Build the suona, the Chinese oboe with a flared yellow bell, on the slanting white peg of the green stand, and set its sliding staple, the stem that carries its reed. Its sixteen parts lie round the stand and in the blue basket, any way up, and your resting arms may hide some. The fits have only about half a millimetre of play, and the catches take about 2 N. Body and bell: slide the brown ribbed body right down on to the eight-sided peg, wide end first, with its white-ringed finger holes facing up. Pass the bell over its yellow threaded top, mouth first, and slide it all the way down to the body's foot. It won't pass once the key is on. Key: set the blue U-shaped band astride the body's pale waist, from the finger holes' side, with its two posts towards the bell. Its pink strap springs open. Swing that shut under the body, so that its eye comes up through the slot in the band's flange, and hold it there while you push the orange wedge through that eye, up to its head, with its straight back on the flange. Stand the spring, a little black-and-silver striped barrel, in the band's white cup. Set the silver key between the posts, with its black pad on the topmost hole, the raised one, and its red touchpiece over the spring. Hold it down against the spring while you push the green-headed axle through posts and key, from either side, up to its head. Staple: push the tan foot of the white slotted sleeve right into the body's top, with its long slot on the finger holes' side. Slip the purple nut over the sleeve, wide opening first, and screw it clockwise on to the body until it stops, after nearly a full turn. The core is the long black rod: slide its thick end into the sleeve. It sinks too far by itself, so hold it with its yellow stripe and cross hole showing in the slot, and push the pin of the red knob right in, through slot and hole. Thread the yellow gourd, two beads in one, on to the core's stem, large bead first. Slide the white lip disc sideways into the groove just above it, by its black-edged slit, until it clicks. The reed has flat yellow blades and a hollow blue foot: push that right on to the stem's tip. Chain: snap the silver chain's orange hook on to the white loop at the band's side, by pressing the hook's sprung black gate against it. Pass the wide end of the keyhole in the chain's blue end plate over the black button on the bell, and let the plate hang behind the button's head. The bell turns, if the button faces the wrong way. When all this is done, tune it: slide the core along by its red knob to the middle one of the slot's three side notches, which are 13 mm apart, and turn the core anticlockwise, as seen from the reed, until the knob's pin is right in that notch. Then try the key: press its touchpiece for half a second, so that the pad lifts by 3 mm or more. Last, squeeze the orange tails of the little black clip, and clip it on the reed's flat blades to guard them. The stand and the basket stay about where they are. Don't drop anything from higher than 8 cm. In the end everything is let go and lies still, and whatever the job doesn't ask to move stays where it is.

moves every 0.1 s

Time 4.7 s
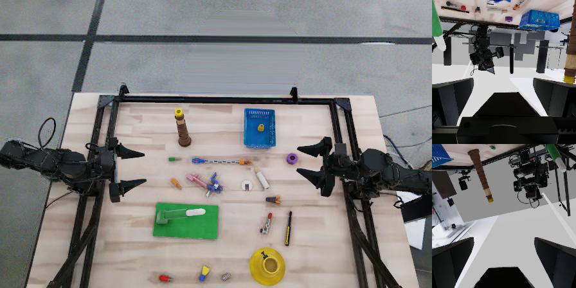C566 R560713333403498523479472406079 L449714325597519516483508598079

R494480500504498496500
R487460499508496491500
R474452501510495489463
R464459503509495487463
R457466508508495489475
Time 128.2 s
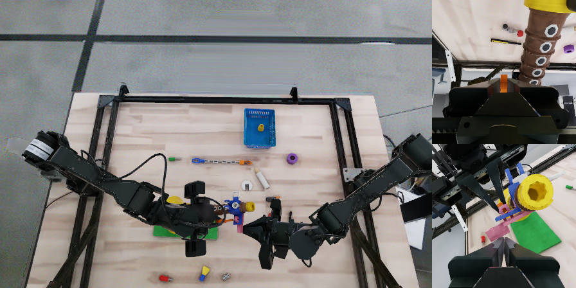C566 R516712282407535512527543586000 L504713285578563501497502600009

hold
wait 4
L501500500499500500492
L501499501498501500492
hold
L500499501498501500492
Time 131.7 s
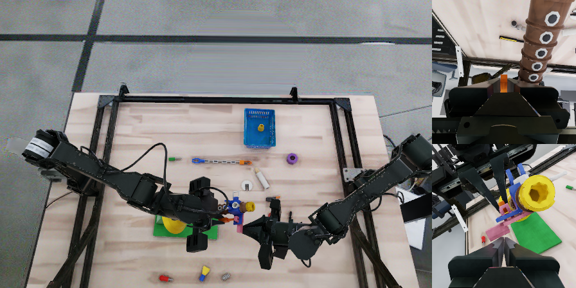C566 R516712282407535512527543586000 L506711286577563491503511599009

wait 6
L501500501501502500492
L501499501501503500492
L502499501501502499492
L502499501501502499492
L502499501502502500492
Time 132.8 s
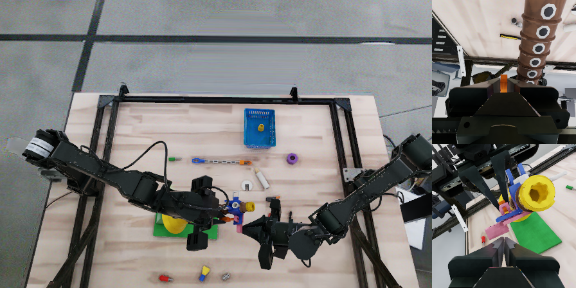C566 R516712282407535512527543586000 L507711286578562489507509599009

L502499500
L502498501501502500492
L503498501
L504498500
L505497500
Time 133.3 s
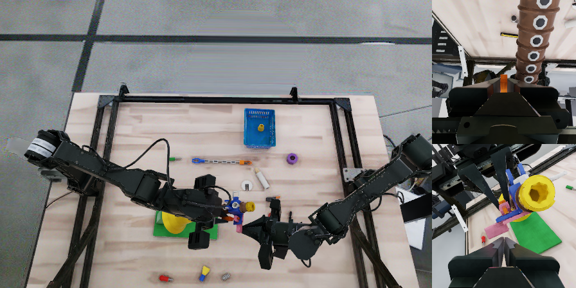C566 R516712282407535512527543586000 L509710286577562488509508599009

L506496500
L506496500
L504497500
hold
hold
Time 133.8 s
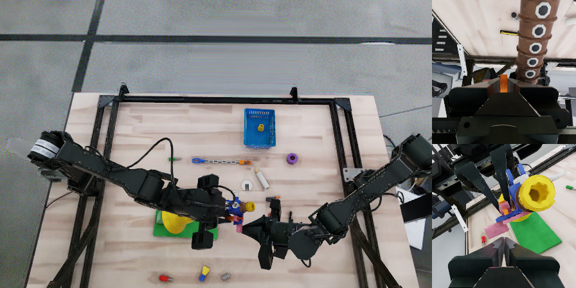C566 R516712282407535512527543586000 L510709286577562488509508599009

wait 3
R502502500
R502503500
R503504500
R503504499
R503504499
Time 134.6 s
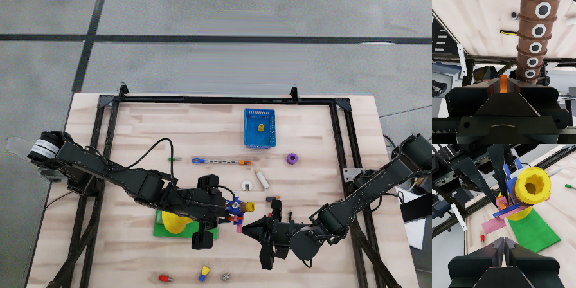C566 R517714282407535512527543586000 L510709286577562488509508599009

R501502500
hold
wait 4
L500499500501501500514
L500500500500501500506
L500500500
